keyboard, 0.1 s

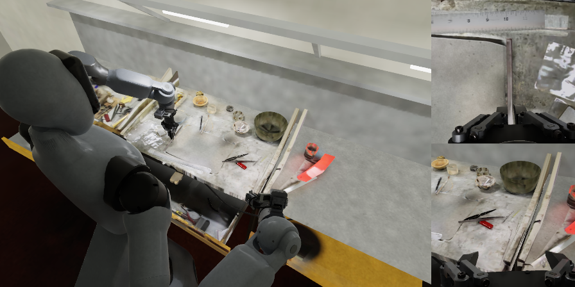R 172 768 467, 10 60 79, 99 1 -13, 90. L -237 994 944, -1 100 -4, -93 1 38, 9. Camera 1009, 0 74 67, 100 0 0

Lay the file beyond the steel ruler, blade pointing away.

L> x9
